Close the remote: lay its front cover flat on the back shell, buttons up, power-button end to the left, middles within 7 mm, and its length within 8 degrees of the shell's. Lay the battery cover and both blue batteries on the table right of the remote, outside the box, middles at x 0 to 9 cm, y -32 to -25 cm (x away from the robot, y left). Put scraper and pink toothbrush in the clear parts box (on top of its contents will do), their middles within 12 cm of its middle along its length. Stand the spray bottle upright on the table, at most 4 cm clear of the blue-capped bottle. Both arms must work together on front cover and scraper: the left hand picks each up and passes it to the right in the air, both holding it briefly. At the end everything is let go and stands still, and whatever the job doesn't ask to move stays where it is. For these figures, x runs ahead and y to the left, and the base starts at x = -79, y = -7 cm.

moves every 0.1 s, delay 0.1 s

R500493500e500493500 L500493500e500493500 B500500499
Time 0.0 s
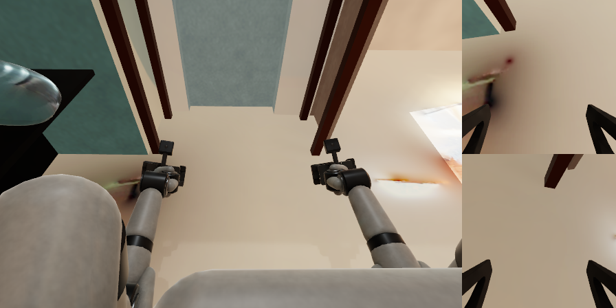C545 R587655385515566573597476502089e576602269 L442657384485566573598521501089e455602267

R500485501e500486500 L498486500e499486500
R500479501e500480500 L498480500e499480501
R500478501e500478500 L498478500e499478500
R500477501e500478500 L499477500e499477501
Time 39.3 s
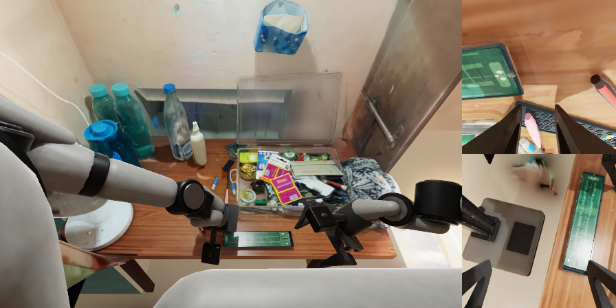C546 R537629303438577485475499597089e615533259 L489652331506594532401501516030e430540292

L497497505
L497497505
L497497505
L498498504
L498499503
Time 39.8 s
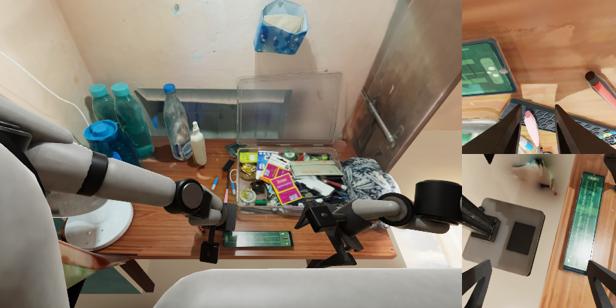C546 R537629303438577485475499597089e615533259 L488652332506594533401501516030e429539292

L499499502
hold
hold
hold
L502497507495499500500
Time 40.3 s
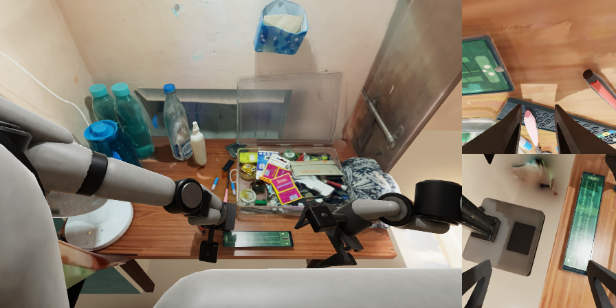C546 R537629303438577485475499597089e615533259 L488652332506594533401501516030e430539293

L505496513491498501500
L510493521490497501500
L515492518489498500500
L511496514491499501500
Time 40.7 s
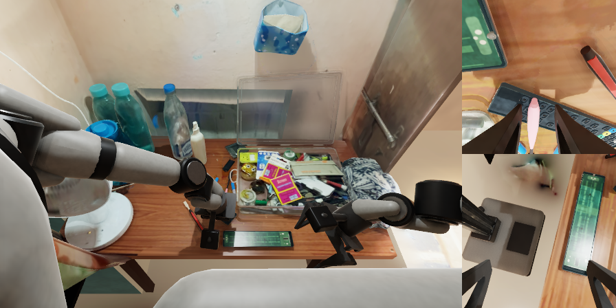C546 R537629303438577485475499597089e615533259 L488651337504598521401501513030e433539295

L508499513494499501500
L508502509495499500500
L508503508496499500500
L508506503496500500500
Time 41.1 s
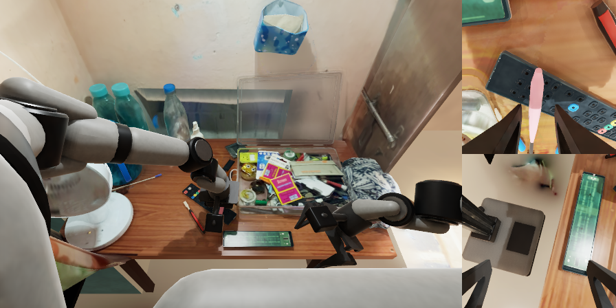C546 R537629303438577485475499597089e615533259 L489651344502599513401500511030e438541299

L508506503497500500500
L508503501
L507501499
L506501497
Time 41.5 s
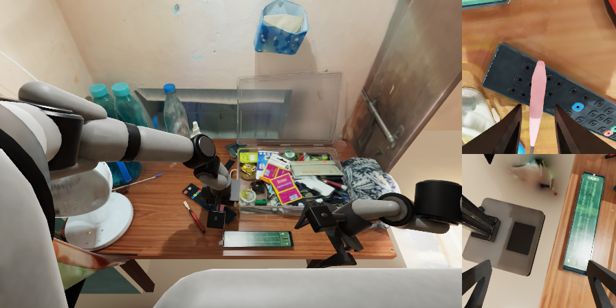C546 R537629303438577485475499597089e615533259 L490652345501599511401500512030e440542300

L505501498
L505501498
L506500498
L504500498
L502499499
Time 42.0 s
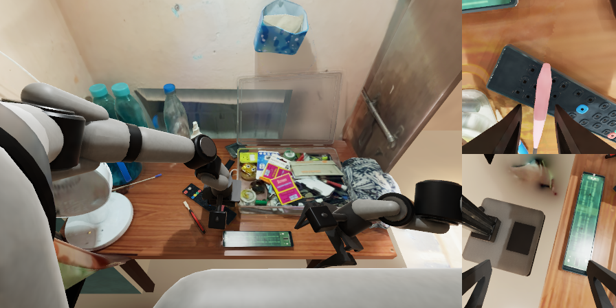C546 R537629303438577485475499597089e615533259 L490652345502599511401500511030e440543300

hold
hold
L501500500500500500470
L501500500500500500470
L501500500500500500484
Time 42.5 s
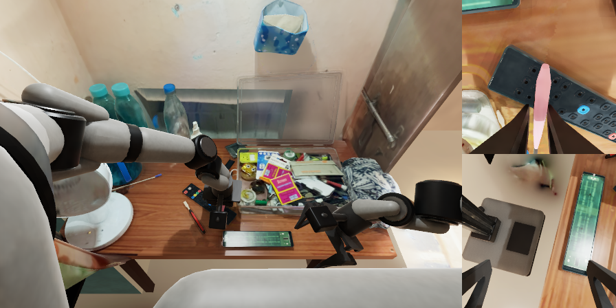C546 R537629303438577485475499597089e615533259 L491652345502599511401500511013e440543300

L499500500500500500491
L500500500500500500491
L500500500500500500491
L496493500
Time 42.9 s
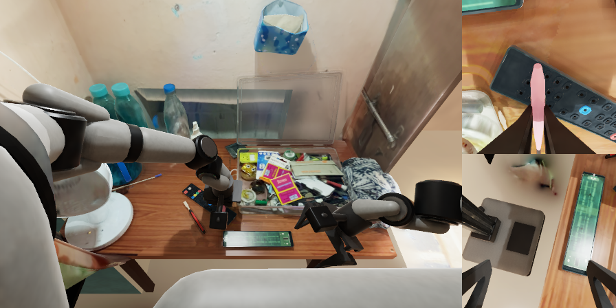C546 R537629303438577485475499597089e615533259 L491652344502599510401501511010e440542300

L493486500
L492479500
L489474504
L495460505500497501491
L502448507500495500491
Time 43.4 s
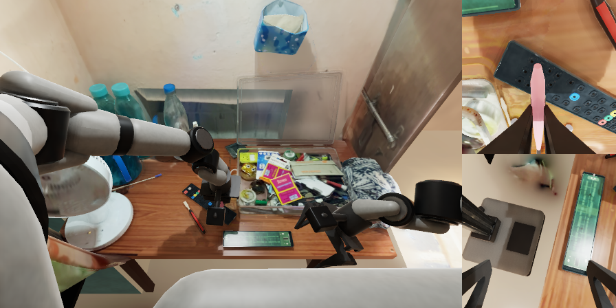C546 R537629303438577485475499597089e615533259 L490645343502600509401501511010e438538299

L525459523502484500491
L543479535502473501491
L558496532500469500491
L563502526499469499491
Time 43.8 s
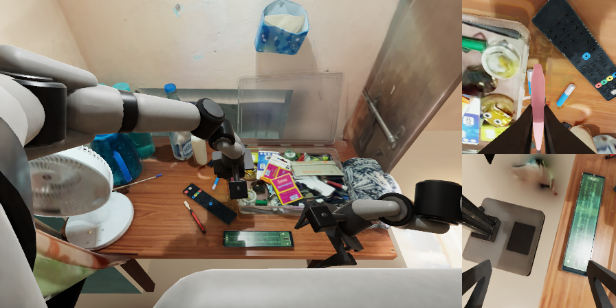C546 R537629303438577485475499597089e615533259 L503632356498599511403500476010e444536302

L561502518499468499491
L561501510499468499491
L563501495499469499491
L564499486499469499491
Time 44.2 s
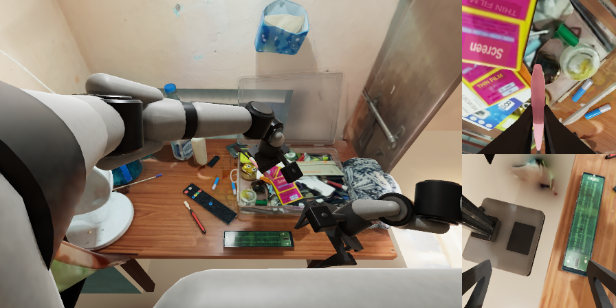C546 R537629303438577485475499597089e615533259 L523632362493599509421500438010e459545307

L564499478499470499491
L563498478500470499491
L550504481500478499491
L540508485500485499491
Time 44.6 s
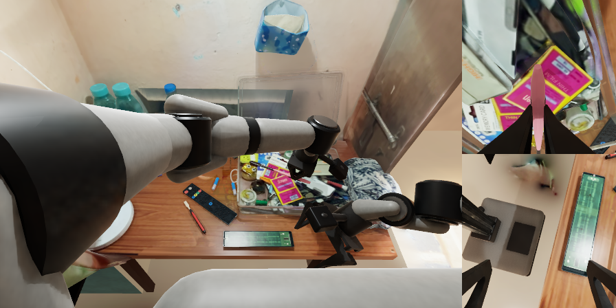C546 R537629303438577485475499597089e615533259 L549633353491600504457500410010e481553307

L519511493500492499491
L505512499500497500491
L499511503
L498510504
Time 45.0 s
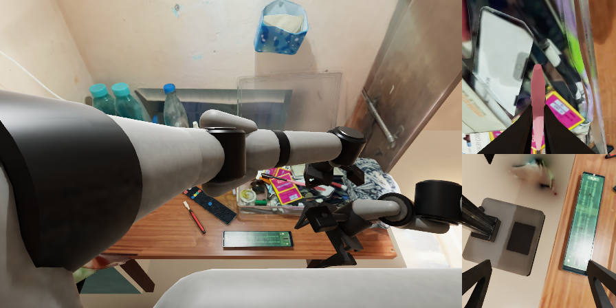C546 R537629303438577485475499597089e615533259 L552639351490599502465498406010e490556305

L502504502
L503499502
L501497503
L501498503
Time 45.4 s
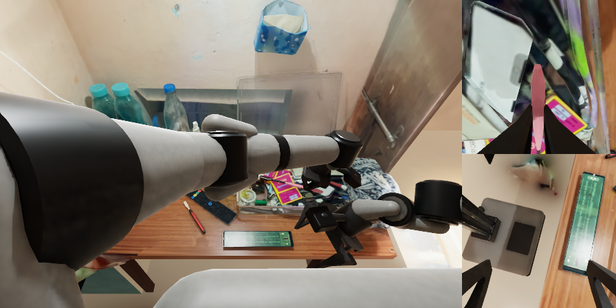C546 R537629303438577485475499597089e615533259 L552640351491600501465498406010e490557305

L500498504
L500498504
L500498502
L500499502
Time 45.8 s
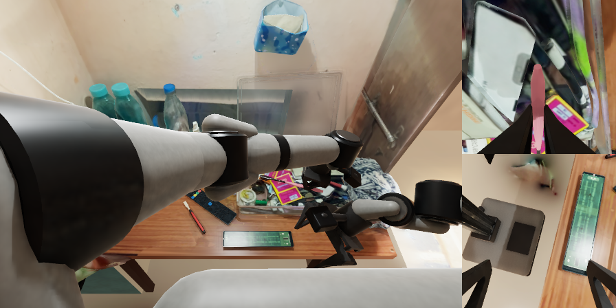C546 R537629303438577485475499597089e615533259 L552640351491600502465499406010e490557305

hold
hold
hold
hold
